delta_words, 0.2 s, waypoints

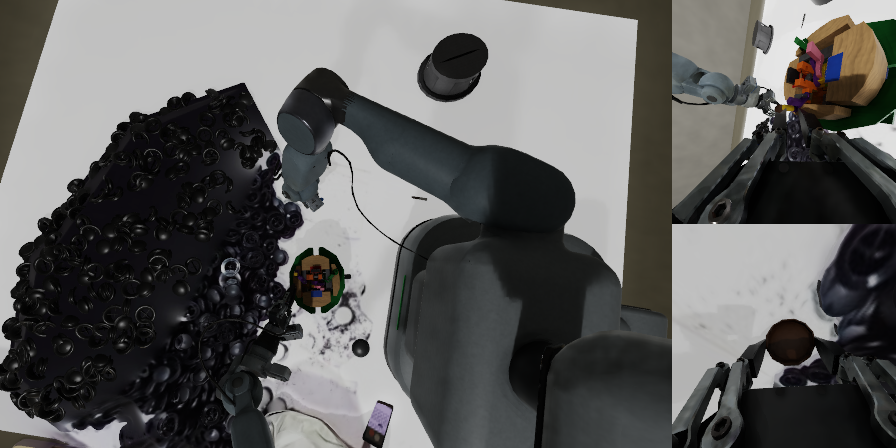R -145 1149 274, -18 96 22, -77 0 -63, 67. L -124 960 -76, 34 48 81, 16 82 -55, 17. Camera 1187, 0 99 12, 100 0 0

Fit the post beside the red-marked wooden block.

R right 0 tipaway 0 close 40 L right 2 down 6 near 10 tipaway 8 cw 1 tipleft 3 close 1
